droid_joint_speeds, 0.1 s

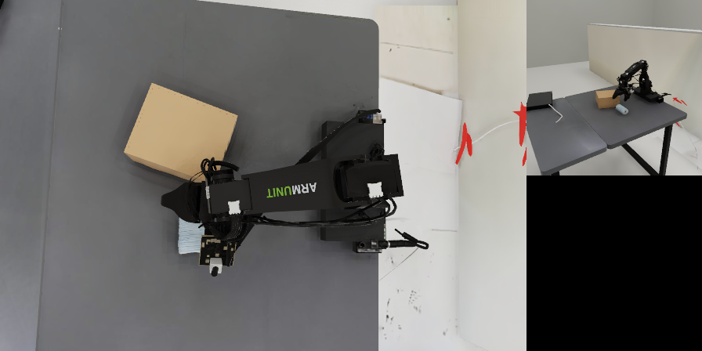R joints -9 14 11 62 -99, 143 22 45, 7 2 -100, 100 -1 7, 55. Camera 140 31 416, -14 -11 -98, -99 -3 15

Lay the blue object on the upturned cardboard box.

[-0.38, 0.64, -1.21, 0.76, -0.17, 0.42]
